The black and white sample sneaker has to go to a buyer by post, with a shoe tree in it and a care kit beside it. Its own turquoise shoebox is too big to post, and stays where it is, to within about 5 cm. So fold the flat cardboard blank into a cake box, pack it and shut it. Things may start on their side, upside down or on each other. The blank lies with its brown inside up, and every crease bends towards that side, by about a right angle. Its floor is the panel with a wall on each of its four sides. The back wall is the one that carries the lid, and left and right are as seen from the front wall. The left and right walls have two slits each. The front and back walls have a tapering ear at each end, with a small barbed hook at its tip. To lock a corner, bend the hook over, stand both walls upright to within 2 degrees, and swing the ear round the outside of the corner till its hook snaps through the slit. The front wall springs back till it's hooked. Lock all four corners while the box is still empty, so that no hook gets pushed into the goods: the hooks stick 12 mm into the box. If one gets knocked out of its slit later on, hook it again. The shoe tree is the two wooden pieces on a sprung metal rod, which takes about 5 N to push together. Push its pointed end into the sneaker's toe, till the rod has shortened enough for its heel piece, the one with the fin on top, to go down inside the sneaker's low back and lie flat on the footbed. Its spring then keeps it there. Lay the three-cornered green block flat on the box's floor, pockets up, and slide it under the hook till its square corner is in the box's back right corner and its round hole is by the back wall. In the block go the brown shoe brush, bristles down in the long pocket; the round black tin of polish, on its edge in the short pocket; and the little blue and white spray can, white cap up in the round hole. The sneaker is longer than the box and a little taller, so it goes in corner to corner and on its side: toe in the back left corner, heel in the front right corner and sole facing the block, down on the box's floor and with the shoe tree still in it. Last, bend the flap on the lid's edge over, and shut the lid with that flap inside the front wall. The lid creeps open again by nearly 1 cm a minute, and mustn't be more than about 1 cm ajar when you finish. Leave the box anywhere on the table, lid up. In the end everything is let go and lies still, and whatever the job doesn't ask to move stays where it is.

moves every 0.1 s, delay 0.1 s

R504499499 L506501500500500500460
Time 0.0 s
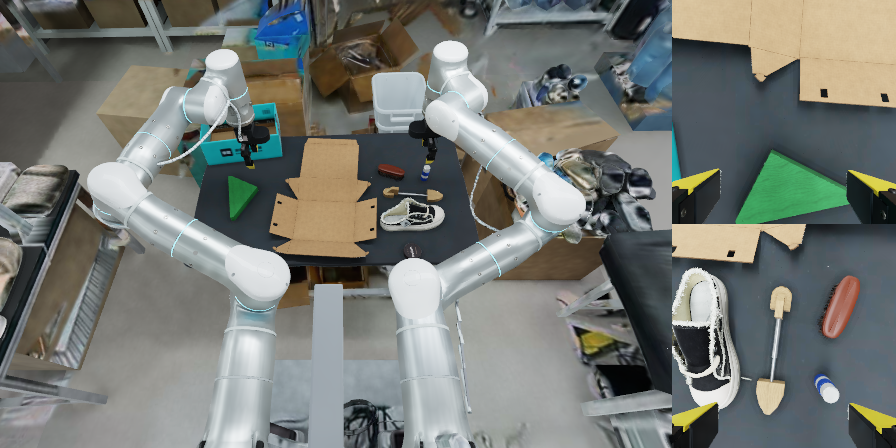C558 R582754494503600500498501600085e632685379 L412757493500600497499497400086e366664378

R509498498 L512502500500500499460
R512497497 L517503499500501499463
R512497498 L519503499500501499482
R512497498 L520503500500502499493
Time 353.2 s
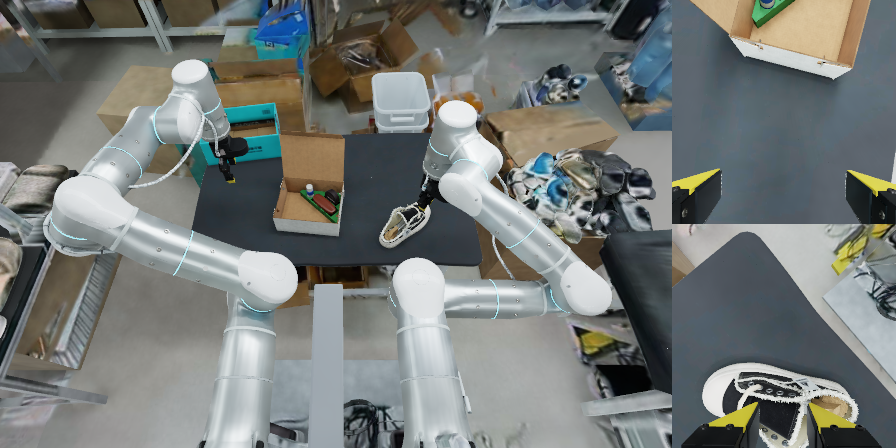C558 R573760436500600500435500424032e643711336 L397748468500600500512500401085e372641348

R502497501
R502498501
R503498500
R503498500
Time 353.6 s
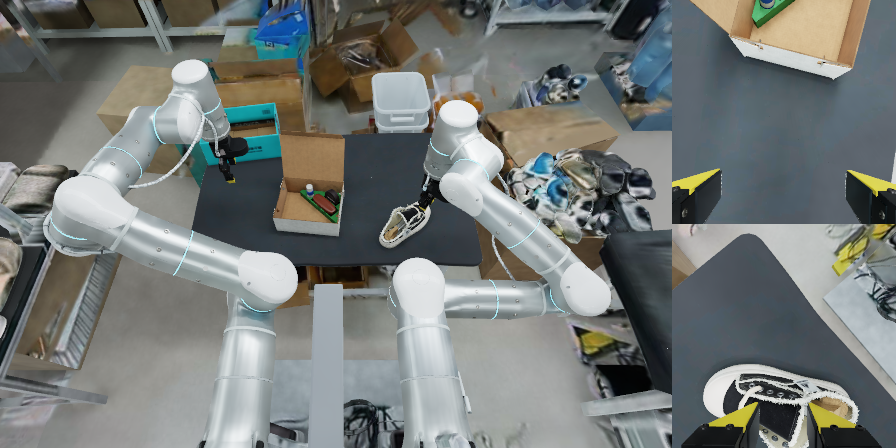C558 R574760436500600500435500424032e643712336 L397748468500600500512500401085e372641348

R502498501
R501498501
R500498501
R500498501
hold
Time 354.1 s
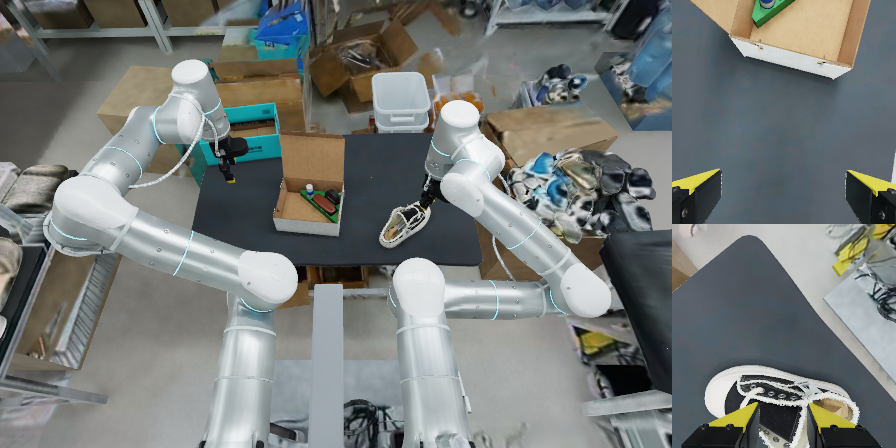C558 R574760436500600500435500424032e643712335 L397748468500600500512500401085e372641348

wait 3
R500506500
R500512500
R499517498
R498518497
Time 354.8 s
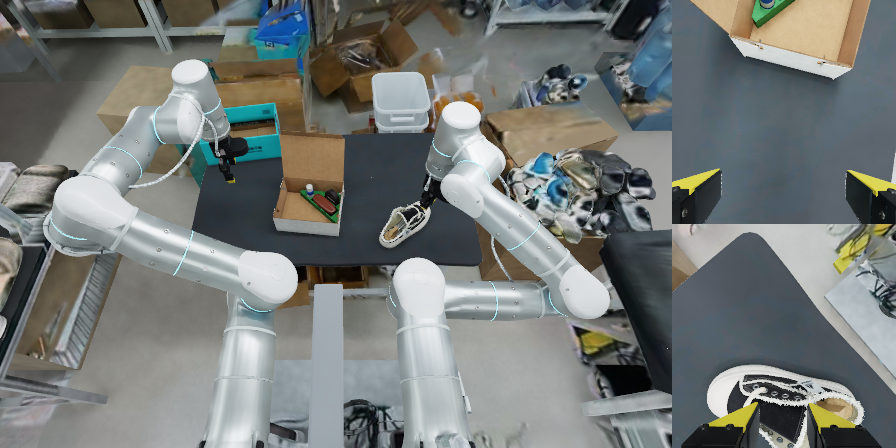C558 R575762437500600501434500425032e643714335 L397748468500600500512500401085e372641348

R498518498
R498518498
R498518497
R498513497
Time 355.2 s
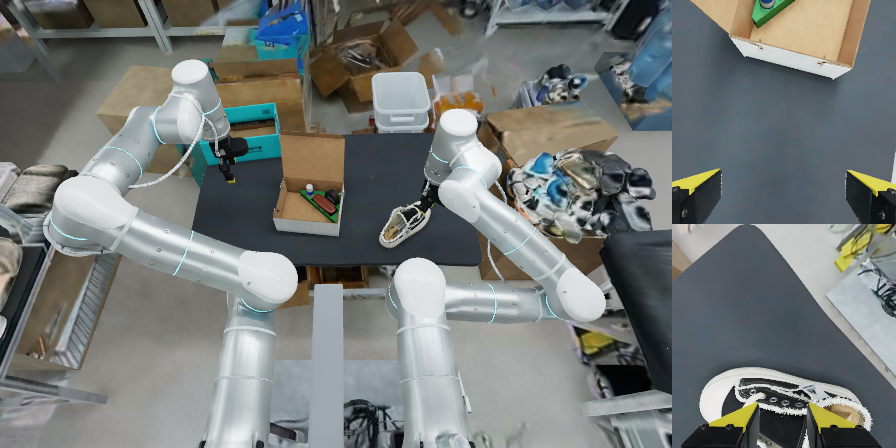C558 R575767437500600501434500425032e643717334 L397748468500600500512500401085e372641348

R498513497e498512501
R498515499e497515501
R497518497
R498518497
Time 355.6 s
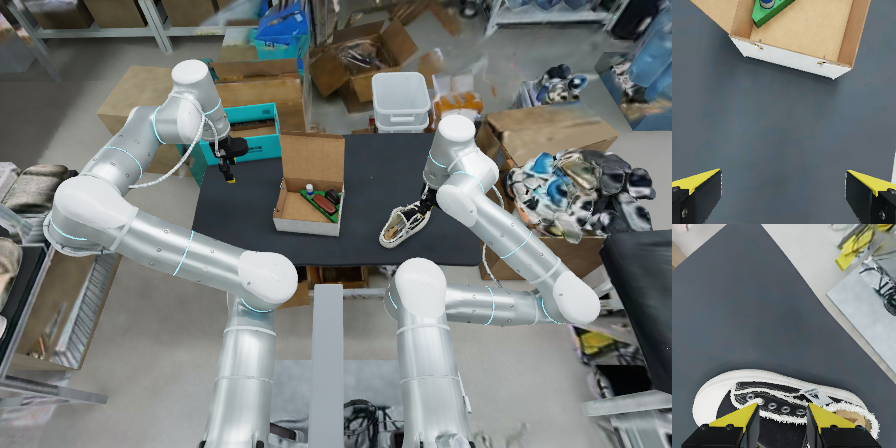C558 R575772437500600501434500425032e642722333 L397748468500600500512500401085e372641348

R498517497
R497517497
R497518497
R497513497
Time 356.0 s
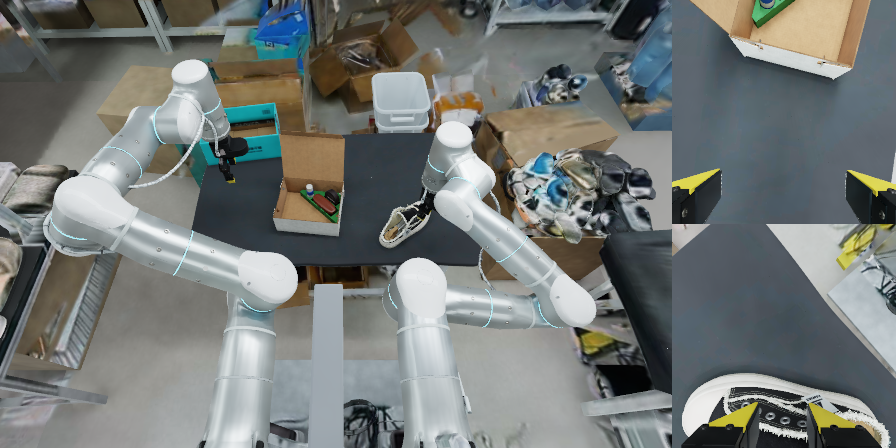C558 R575778437500600501434501425032e641727331 L397748468500600500512500401085e372641348

R497513497
R499514499e496514500
R498518497e495516499
R497518497499500500500
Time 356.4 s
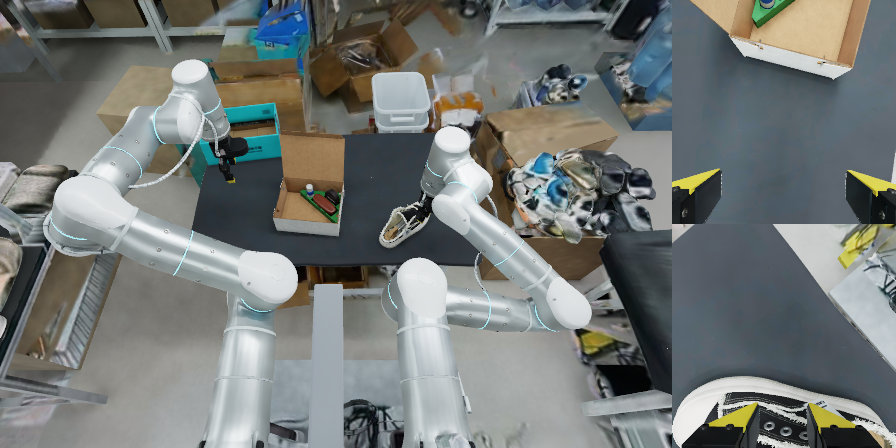C558 R575783437500600501434501425032e640731330 L397748468500600500512500401085e372641348

R497517497
R496517497
R497517497
R497513497
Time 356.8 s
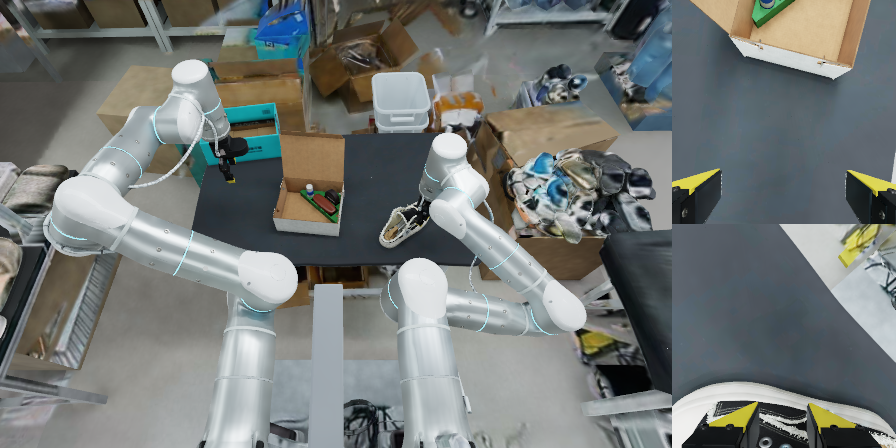C558 R575788437500600501434501425032e639734329 L397748468500600500512500401085e372641348

R495512499
R493513502
R491515503
R491514502e496512507
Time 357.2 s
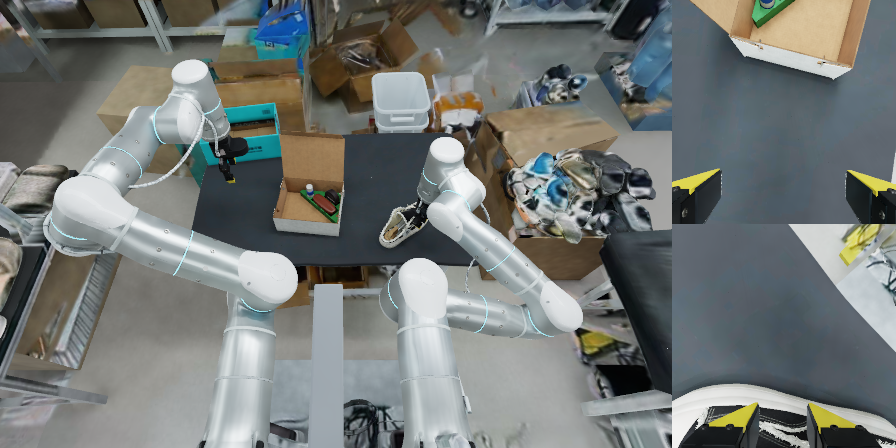C558 R575793437500600501433501425032e638737329 L397748468500600500512500401085e372641348

R492504503e498508510
R492496505
R493490509
R493489509
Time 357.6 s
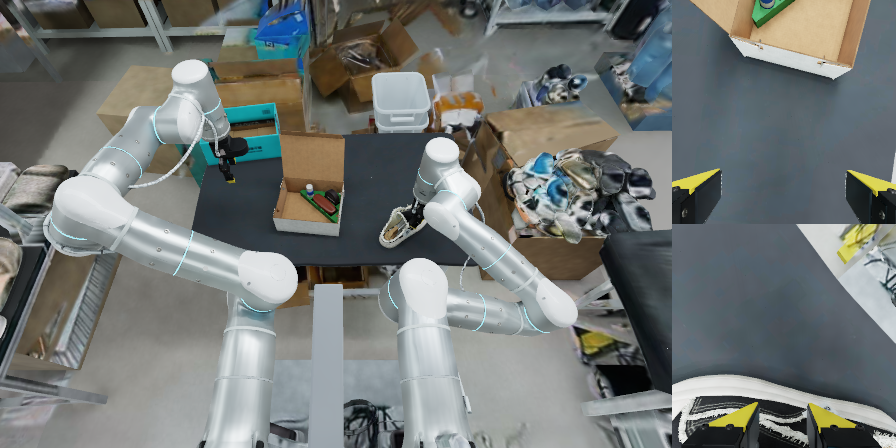C558 R571795439499600500434499425032e637740333 L397748468500600500512500401085e372641348

R493489509
R492489510
R491490511
R490491512
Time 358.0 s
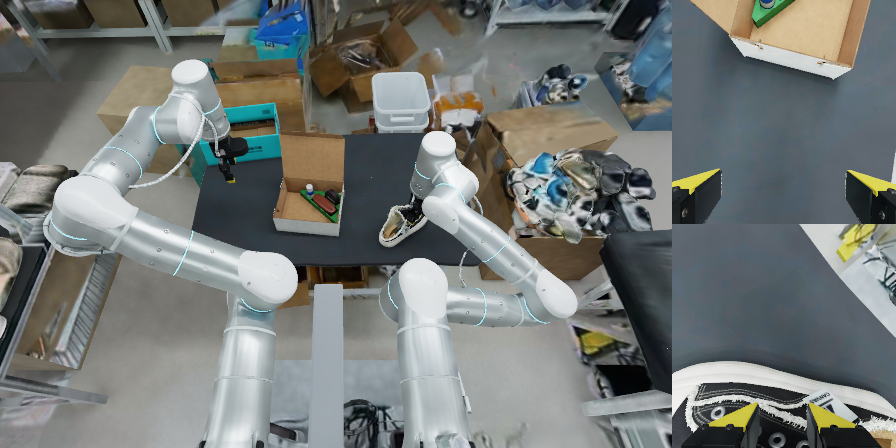C558 R568791442500600500434499425032e638738339 L397748468500600500512500401085e372641348

R490492512
R490493511
R490494511
R490495511
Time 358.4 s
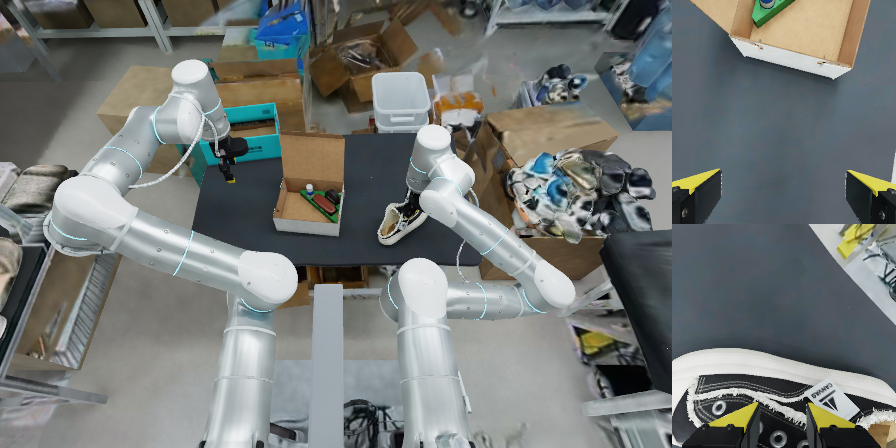C558 R564789446500600500434500425031e638736346 L397748468500600500512500401085e372641348

R490495511
R489497511
R489498511
R489498511
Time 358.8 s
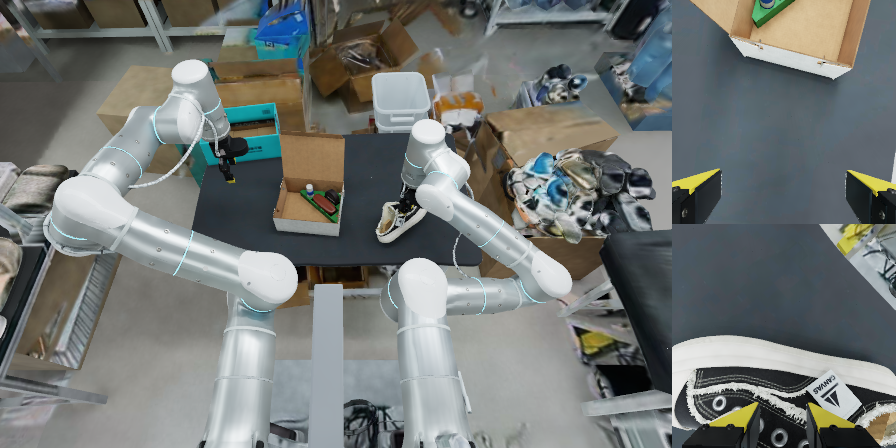C558 R560787450500600500434500425031e637735352 L397748468500600500512500401085e372641348

R489499511
R490500509
R490501509
R489502510
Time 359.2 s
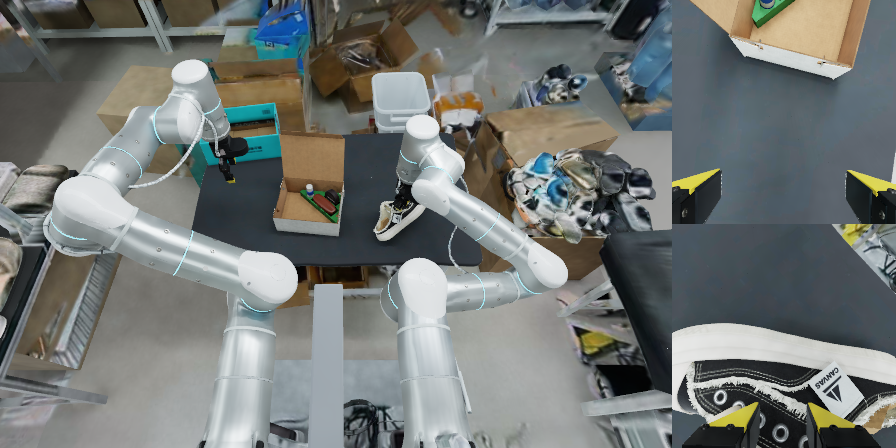C558 R557786454500600500434500425031e636734358 L397748468500600500512500401085e372641348

R488502511
R491502508
R491503508
R490504509
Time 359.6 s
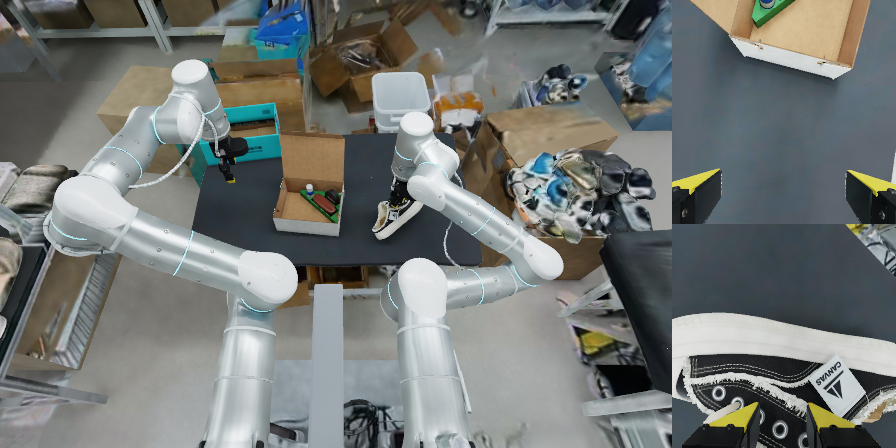C558 R553786457500600500434500425031e635734363 L397748468500600500512500401085e372641348

R490504509
R492504508
R492504507
R492504506
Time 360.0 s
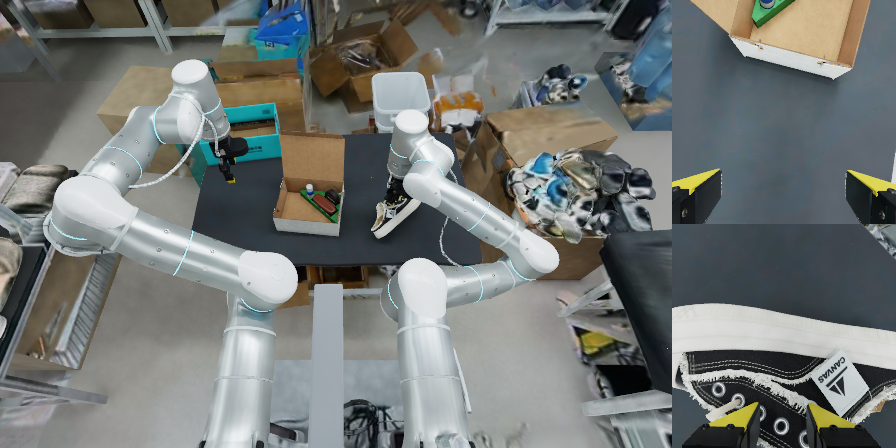C558 R550787460500600500434500425031e634734368 L397748468500600500512500401085e372641348

R493504506
R494504505
R494504505
R495503503
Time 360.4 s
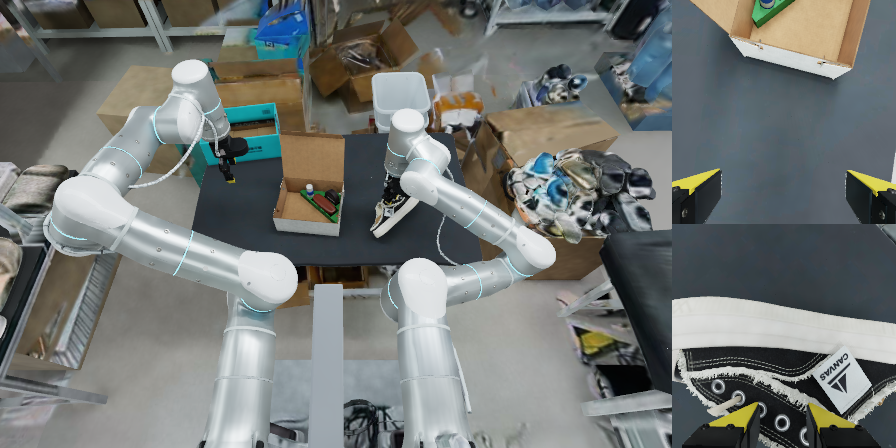C558 R547788463500600500434500425031e632734371 L397748468500600500512500401085e372641348

R495503503
R496503503
R496503503
R496503503
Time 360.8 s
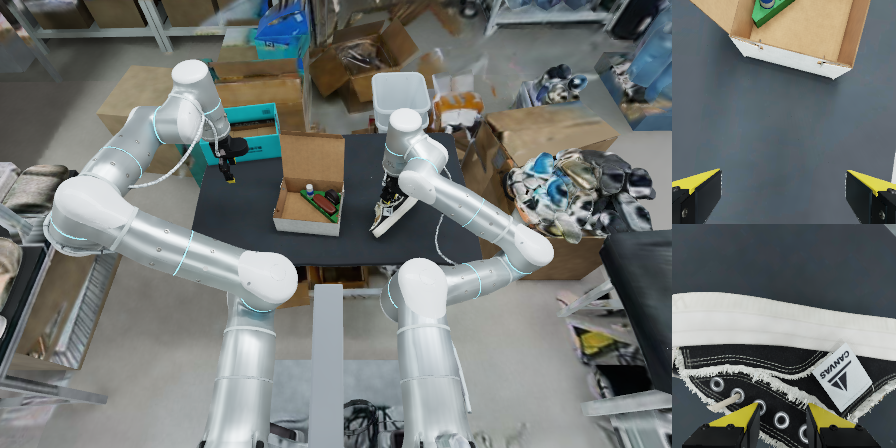C558 R546789464500600500434500425031e632734373 L397748468500600500512500401085e372641348

R496503503
R496503503
R497502502
R497502502
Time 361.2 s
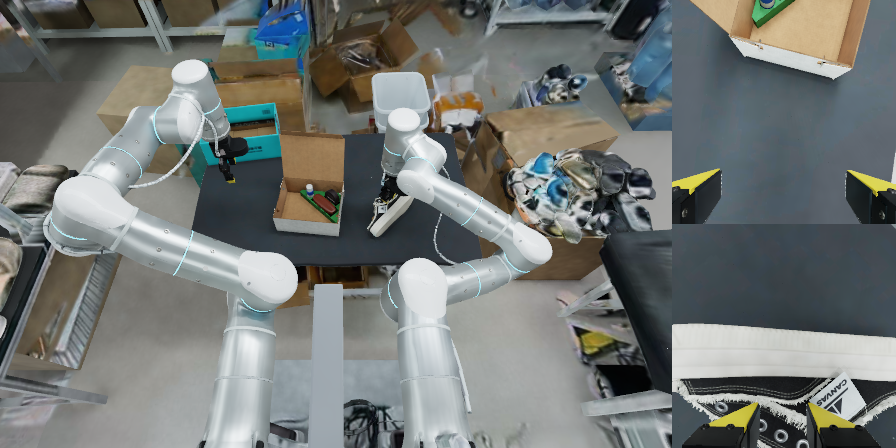C558 R545790465500600500434500425031e631734374 L397748468500600500512500401085e372641348

R497503502
R497503502
R497503502
R497503502
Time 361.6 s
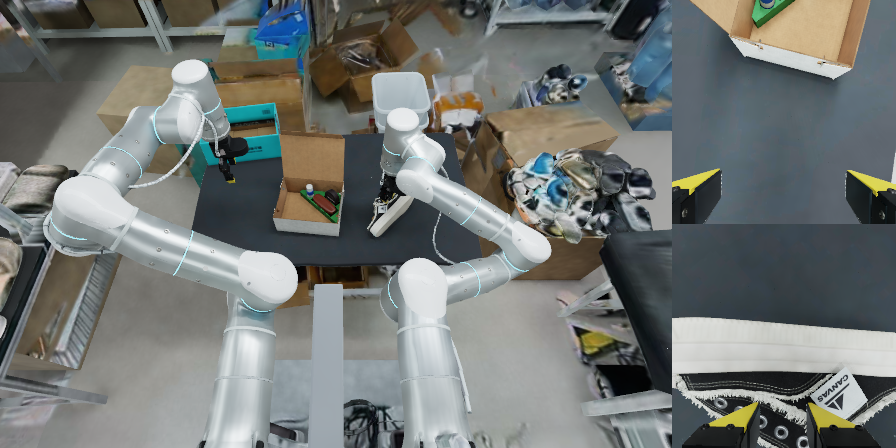C558 R544790466500600500434500425031e631734375 L397748468500600500512500401085e372641348

R497503502
R497503502
R496503502
R496503502
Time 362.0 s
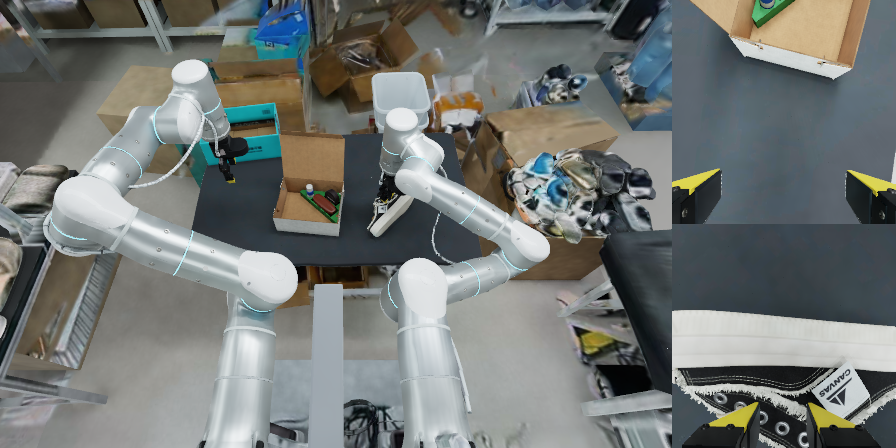C558 R544791466500600500434500425031e630735376 L397748468500600500512500401085e372641348

R497502501
hold
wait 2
R500495500
R501488500
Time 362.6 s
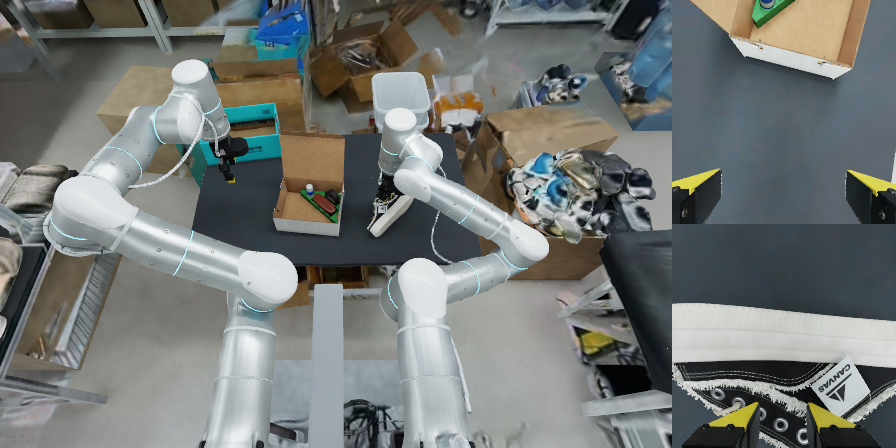C558 R543791467500600500434500425031e630734376 L397748468500600500512500401085e372641348

R501483501
R501482502
R501482501
R502482501
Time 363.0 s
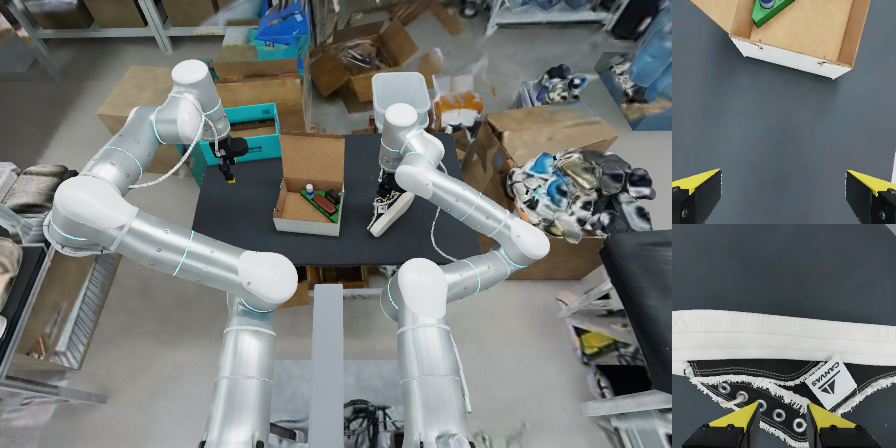C558 R543787466500600500434499425031e630733377 L397748468500600500512500401085e372641348

R502485502
R503488501502508499540
R504490499502514498540
R503492498503515498540
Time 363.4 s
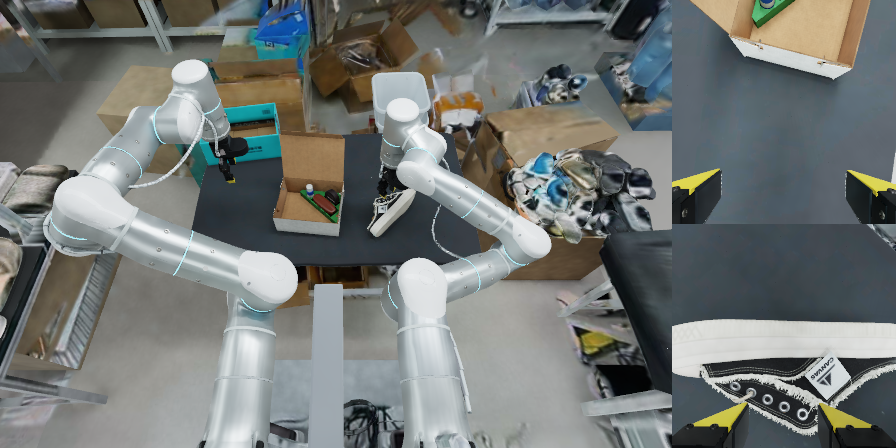C558 R544781466501600500428501431055e630731378 L397748468500600500512500401085e372641348

R502494499504517498521
R502495497504517498508
R503496497504516498500
R503496497504516499500
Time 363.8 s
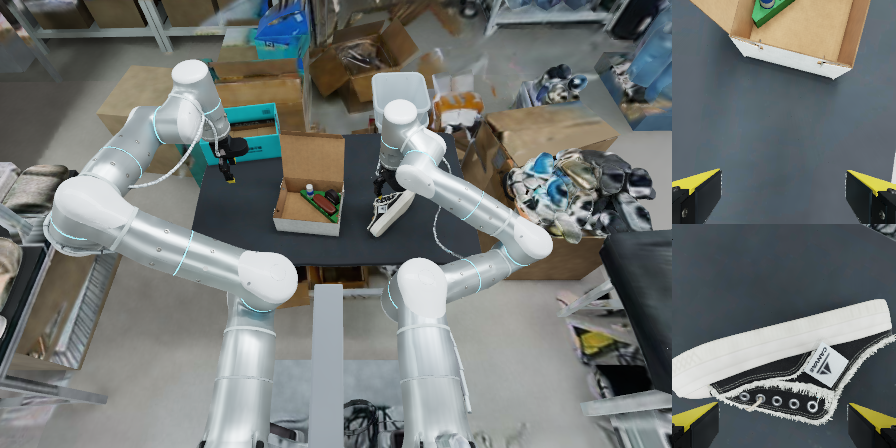C558 R545779467504600505412506453085e631730377 L397748468500600500512500401085e372641348

R503497496504517499500
R504497496505517499500e505494494
R503497496505516499500e505494494
R504498495504516499500
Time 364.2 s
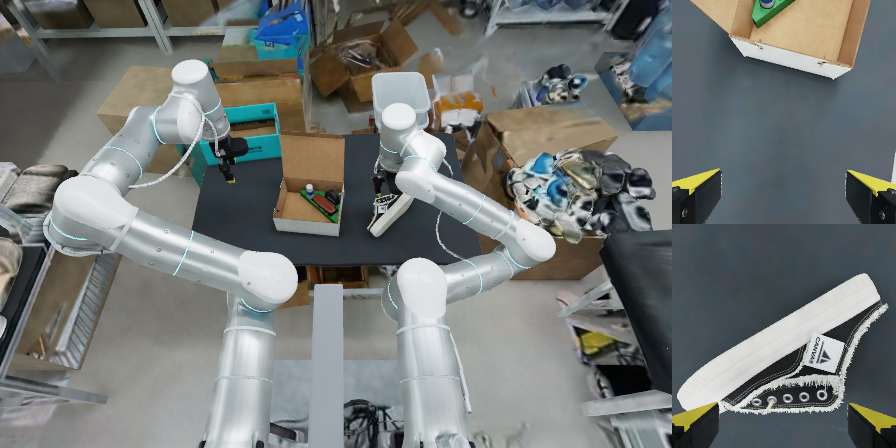C558 R546778466506599510403508476085e632730376 L397748468500600500512500401085e372641348

R503499495504516499500
R504499496504517499500
R503499495505517500500
R503498496505516500500
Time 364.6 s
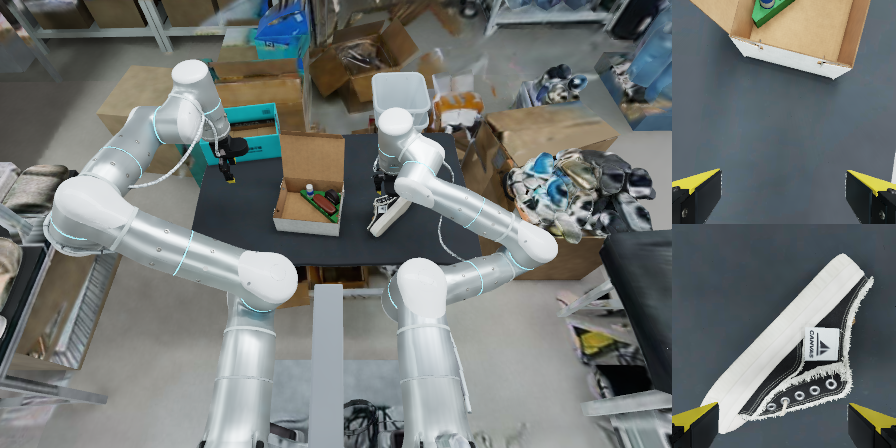C558 R548777466510598515401509507085e633730374 L397748468500600500512500401085e372641348

R502498495505516500500
R503498496505516501500
R502499495505516501500
R504499495505516501500
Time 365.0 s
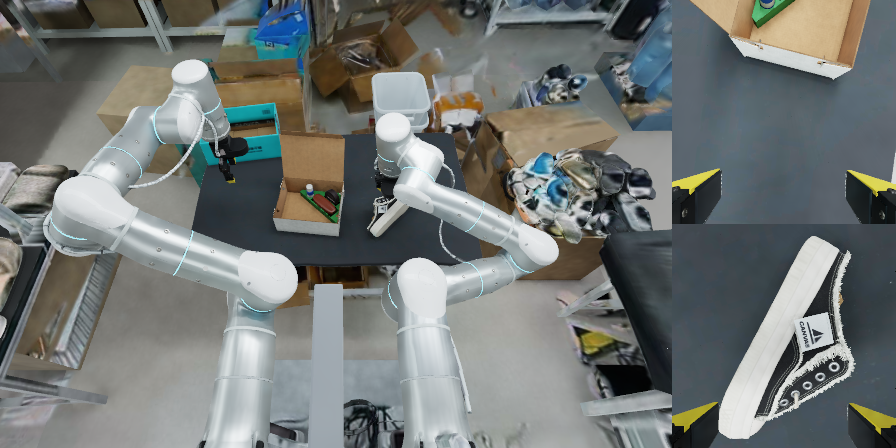C558 R549775465513597519406506533085e633730372 L397748468500600500512500401085e372641348

R502499495505515501500e503497495
R503498496506516501500e503496495
R504498496506516501500
R503499495506516502500
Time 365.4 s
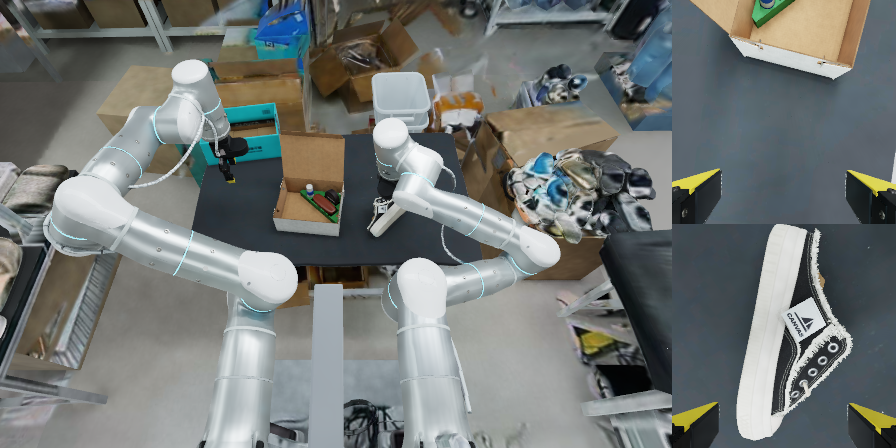C558 R551775465516596523416501554085e634730371 L397748468500600500512500401085e372641348

R503499495506516502500
R501500496503508501500
R499501497
hold
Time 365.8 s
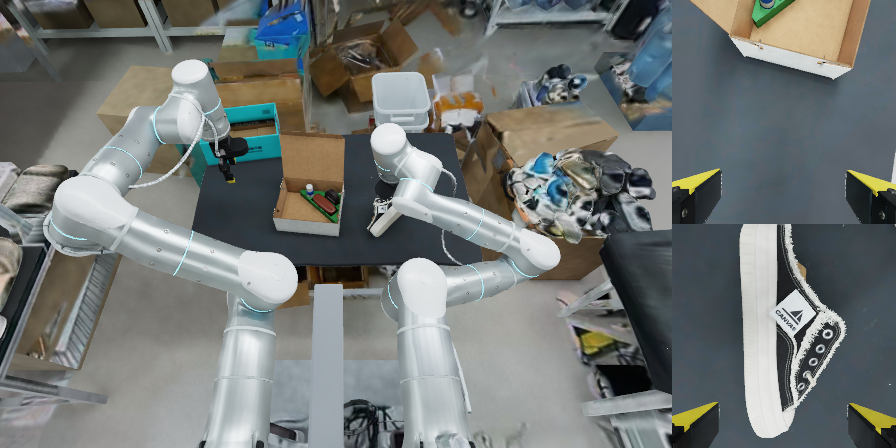C558 R552774464519594527429494570085e634732369 L397748468500600500512500401085e372641348

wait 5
R502505502
R503510504
R504515504
R505516504
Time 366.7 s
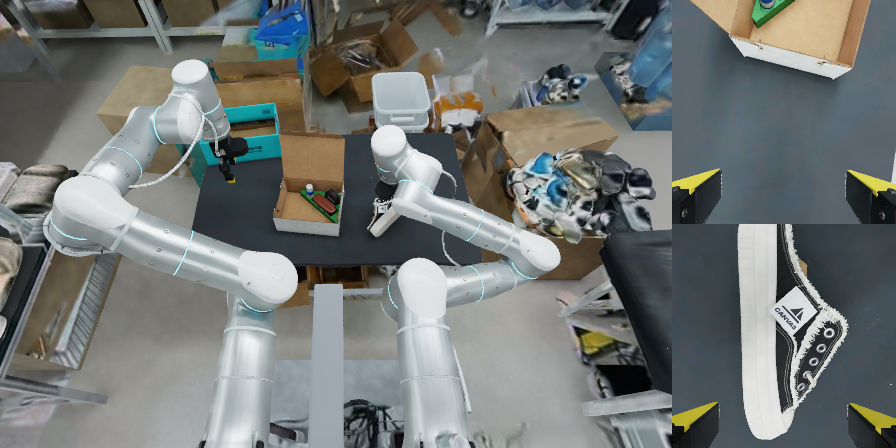C558 R553776465519594528428494569085e634733368 L397748468500600500512500401085e372641348

R506516505
R506516505
R505512503e502496498
R505512502e502496498
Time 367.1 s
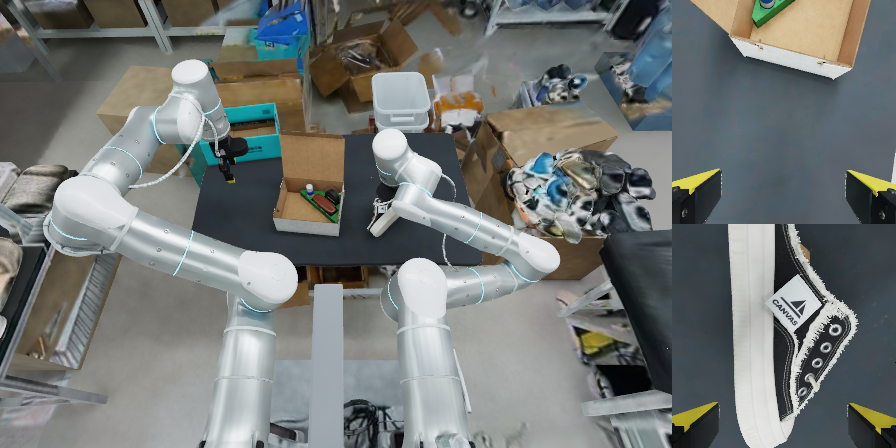C558 R554781467519594528428494569085e634734366 L397748468500600500512500401085e372641348

R506513504
R506516505
R505516504
R505514503
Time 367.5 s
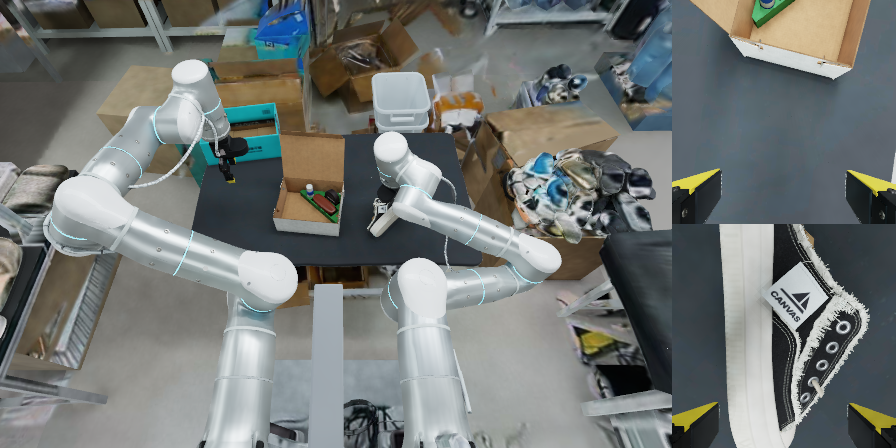C558 R555786468519594528428494569085e635734364 L397748468500600500512500401085e372641348

R505513503
R504510503
R503509502e501496501
R502509502e501496501
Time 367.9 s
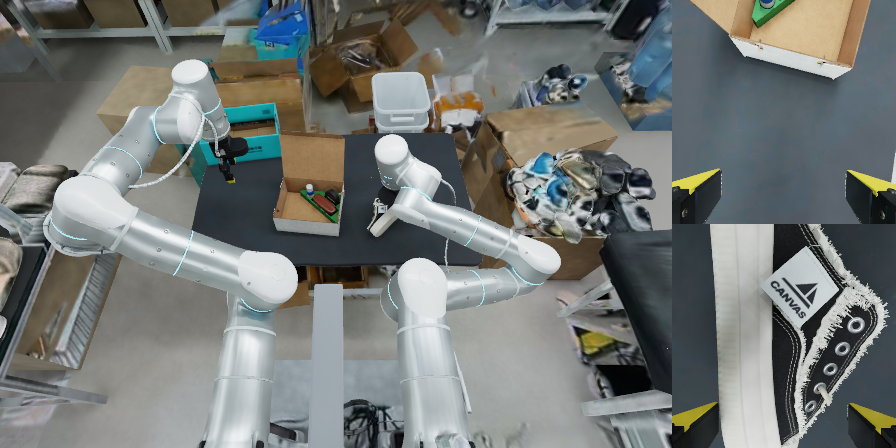C558 R556790469519594527428494569085e635735363 L397748468500600500512500401085e372641348

R504509501
R503509501
R502508501
R502507501
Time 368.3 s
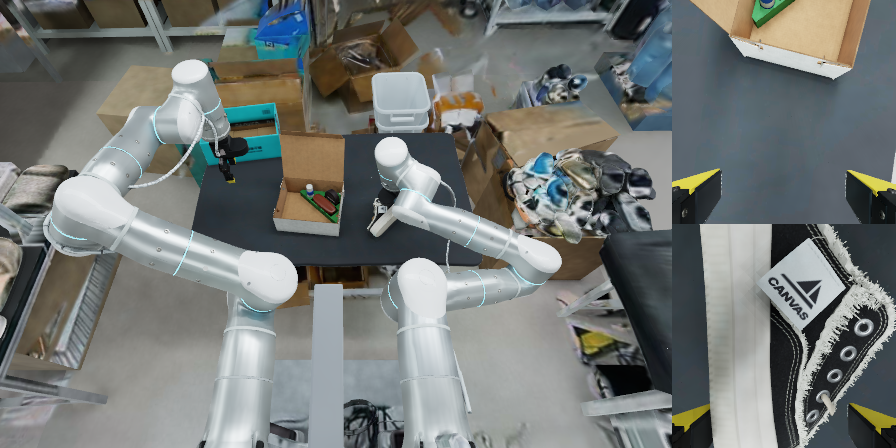C558 R556792470519594527428494569085e635734363 L397748468500600500512500401085e372641348

R502507501
R502506502
R502505501
R502504501
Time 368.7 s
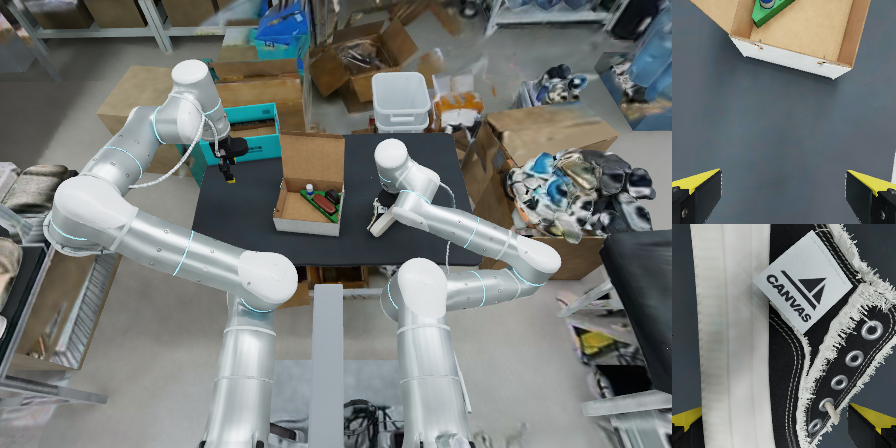C558 R557795470519594527428494569085e635735363 L397748468500600500512500401085e372641348

R501504501
R501504501e501496503
R501504501e501495503
R503504501
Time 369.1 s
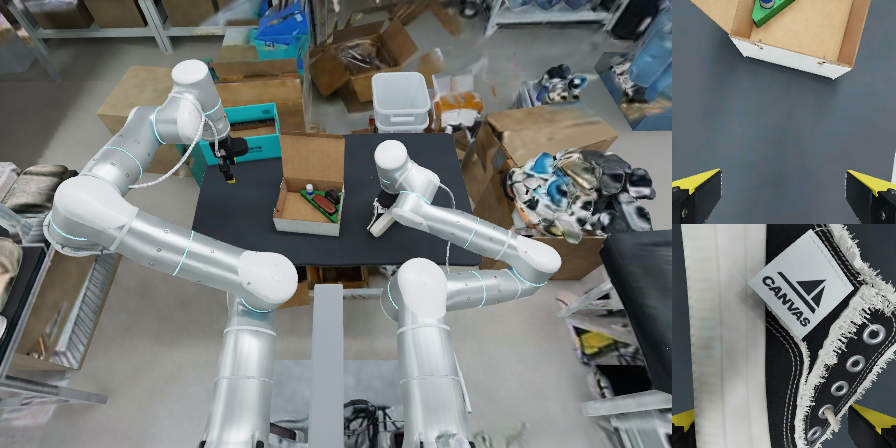C558 R556796470518594527428494569085e636734362 L397748468500600500512500401085e372641348

R502504501
R502504501
R502504501
R502504501
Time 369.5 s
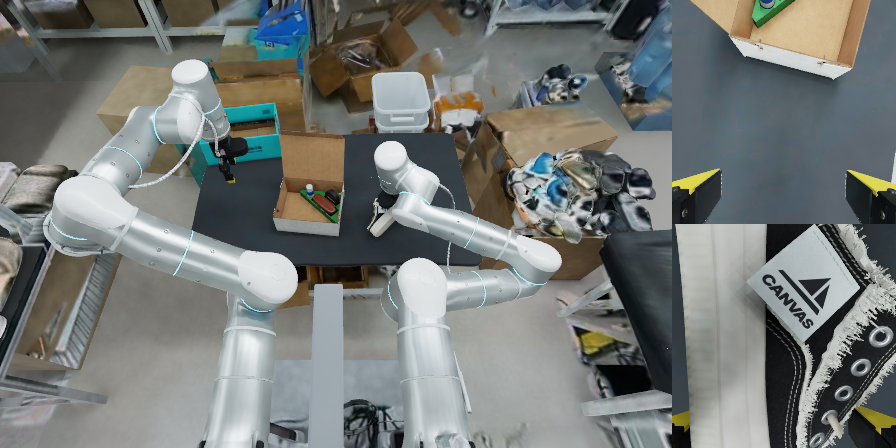C558 R556797470519594527428494569085e636734362 L397748468500600500512500401085e372641348

R502504501
R501504501
R501504501
R501502501
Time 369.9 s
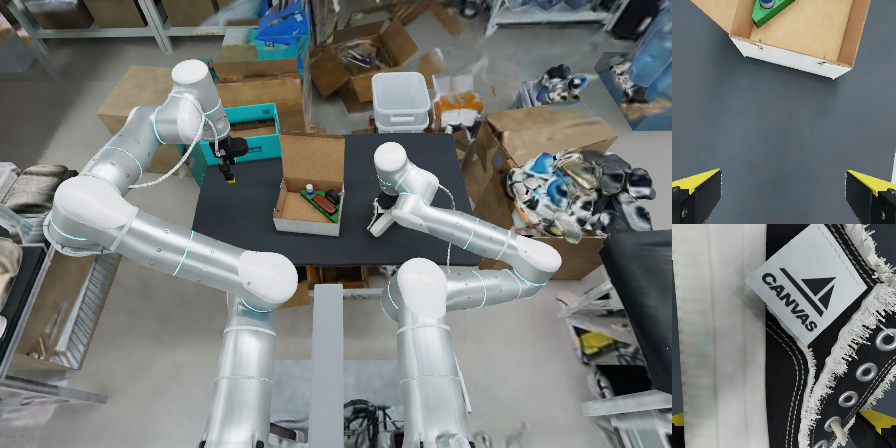C558 R556798470519594527428494569085e636734362 L397748468500600500512500401085e372641348

hold
hold
hold
hold
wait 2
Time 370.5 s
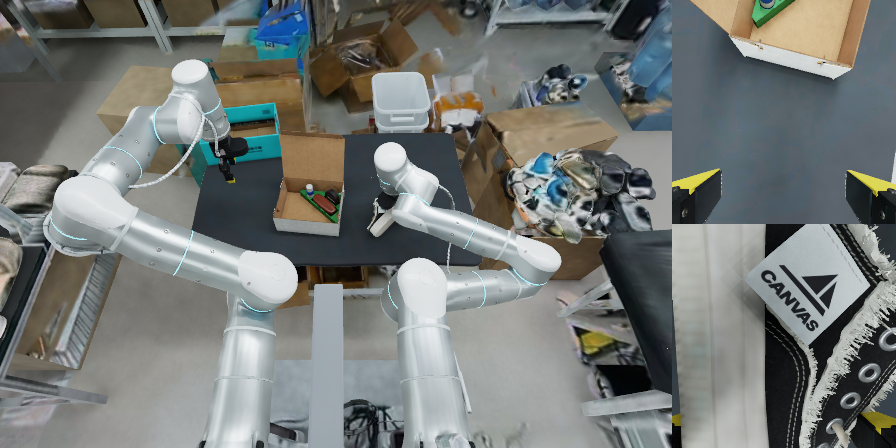C558 R557799470519594527429494570085e636734362 L397748468500600500512500401085e372641348

hold
R500500500500501500460
R500500500500501500460
R500500500500500500460
R500500500500500500460
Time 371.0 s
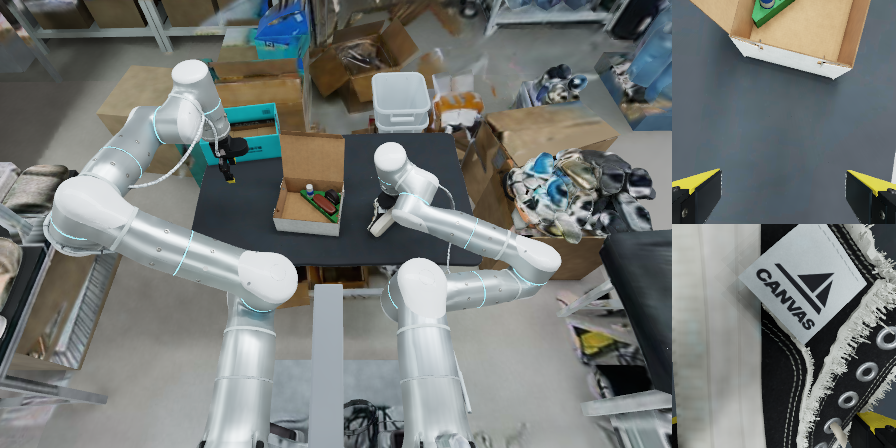C558 R557799470519594527429494570080e636734362 L397748468500600500512500401085e372641348

R500500500500500500460
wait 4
R500494500
R499488500
R499483501
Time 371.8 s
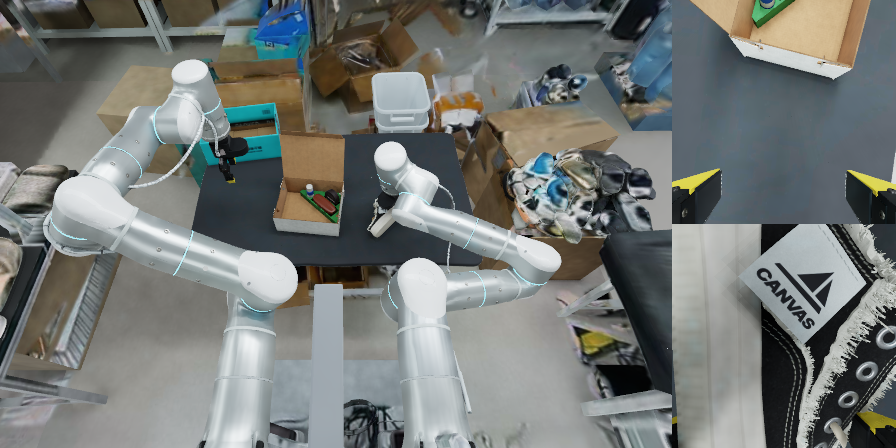C558 R557798470519595526429495571080e636734363 L397748468500600500512500401085e372641348

R498479503
R498479503
R497482503
R495483502501498500490
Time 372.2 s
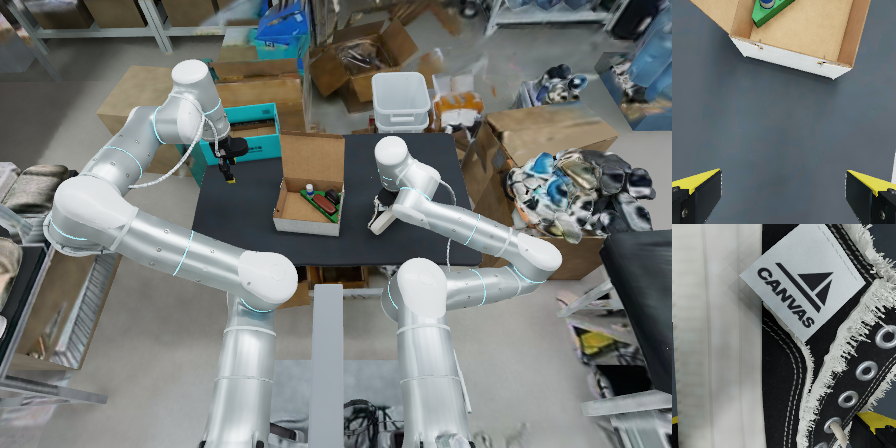C558 R557793470519595526430495571080e636733364 L397748468500600500512500401085e372641348

R493484501500497500490
R492481503501497500490e501488508
R493481503501497500490e501488507
R493481503501496500490
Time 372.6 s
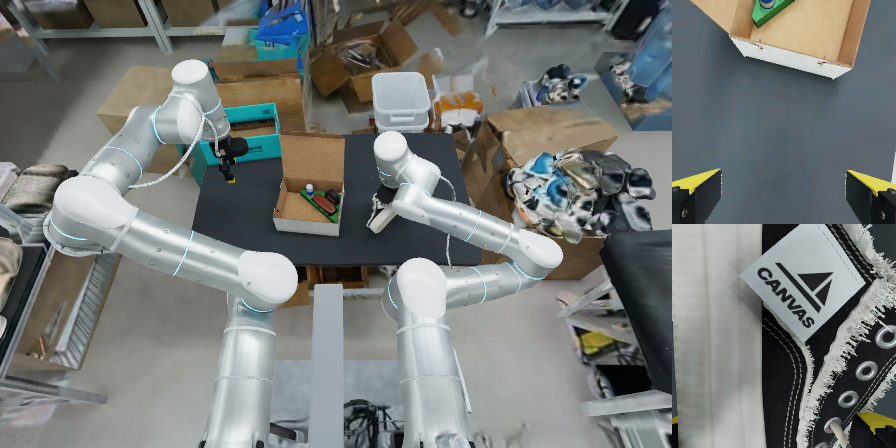C558 R554788469518595525427495568080e635730366 L397748468500600500512500401085e372641348

R493481503501497500490
R494481503501497500490
R495485504
R495486503501498500490
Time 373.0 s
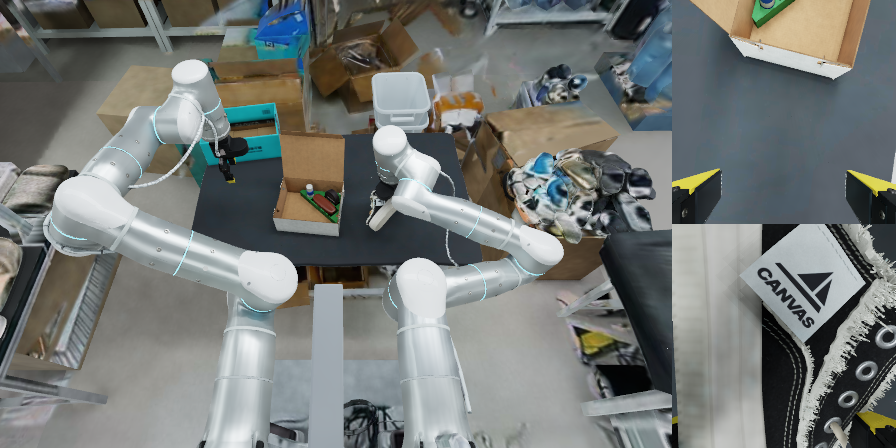C558 R552782470516595526424495565080e635728369 L397748468500600500512500401085e372641348

R494485502501497500490
R493482503501497500490
R493482503501497500490
R493482504501497500490
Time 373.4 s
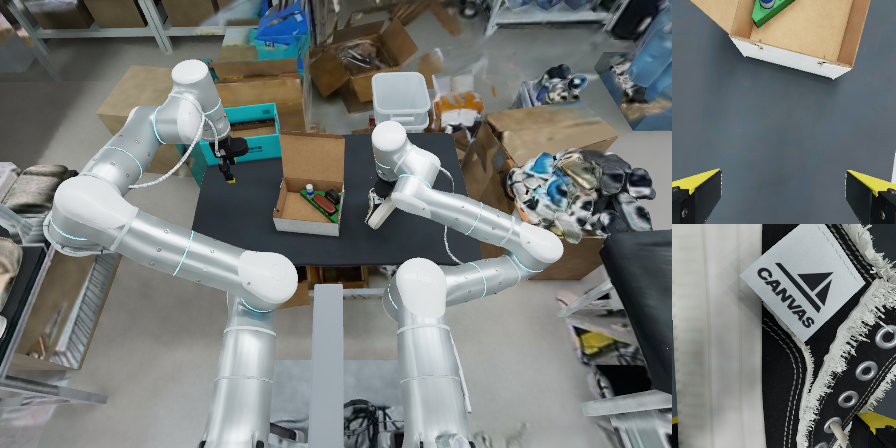C558 R549778469515595526422496562080e635727371 L397748468500600500512500401085e372641348

R493483503501497500490e500489507
R493482503501497500490e500488507
R494484503501497500490
R493484503501497500490
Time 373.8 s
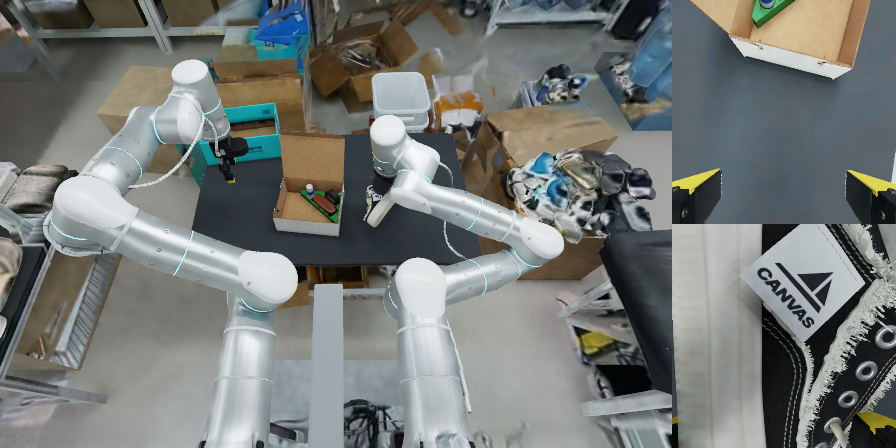C558 R546773470514596526419496558080e634724374 L397748468500600500512500401085e372641348

R493484502501497500490
R492483503501497501490
R492483503501497501490
R492483503501497500490
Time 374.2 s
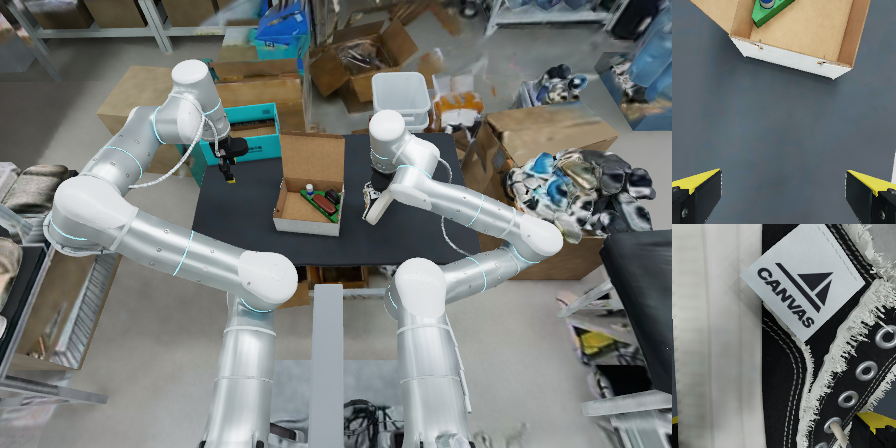C558 R543768470512596526417495555080e633722376 L397748468500600500512500401085e372641348

R492483502501497500490
R491483503501496500490
R493484503501497500490
R492485503501497500490
